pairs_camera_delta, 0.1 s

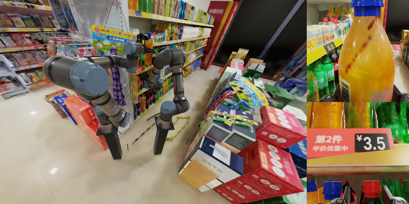R -145 -354 1276, -72 -68 14, 58 -48 66, 50. L -39 -462 881, 36 -40 84, 92 31 -25, 69. Camera 1346, 9 -77 -63

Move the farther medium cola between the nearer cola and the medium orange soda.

R: position x=+2 y=-3 z=+3 rotation rx=+0.1 ry=+0.0 rz=+0.0 grip=+1 | L: position x=+0 y=+0 z=+0 grip=-40
